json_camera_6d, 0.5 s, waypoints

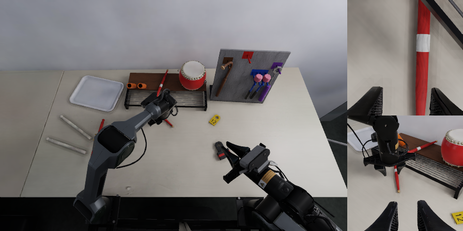R 176 107 596, -57 -49 66, 79 -56 26, 17. L -62 7 897, -16 28 95, 71 -63 30, 39. Camera 850, -2 -45 -89
{"right": {"position": [0.176, 0.107, 0.596], "rotation": [-0.240, -0.668, -0.704, 0.786, -0.559, 0.262], "gripper": 0.017}, "left": {"position": [-0.062, 0.007, 0.897], "rotation": [-0.685, -0.722, 0.094, 0.710, -0.635, 0.304], "gripper": 0.039}}

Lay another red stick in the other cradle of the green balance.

{"right": {"position": [0.176, 0.107, 0.596], "rotation": [-0.240, -0.668, -0.704, 0.787, -0.559, 0.261], "gripper": 0.016}, "left": {"position": [-0.059, 0.003, 0.938], "rotation": [-0.688, -0.719, 0.099, 0.708, -0.635, 0.307], "gripper": 0.039}}
